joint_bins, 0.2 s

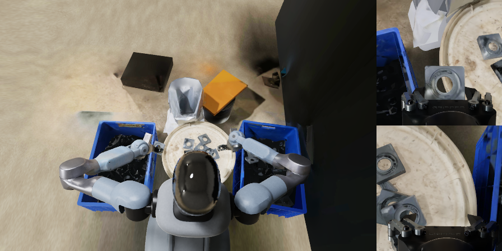R joints 1 36 -61 95 130 -35 52, 445 -246 77, 13 4 -99, -1 -100 -4, 97. L joints 4 -23 62 -108 -96 30 -26, 437 230 111, 38 -21 -90, -35 -93 7, 75. Camera -129 30 1471, 48 0 -87, 3 -100 2

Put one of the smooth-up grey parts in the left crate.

134 143 121 128 149 142 146 239 127 137 136 133 145 121 146 85
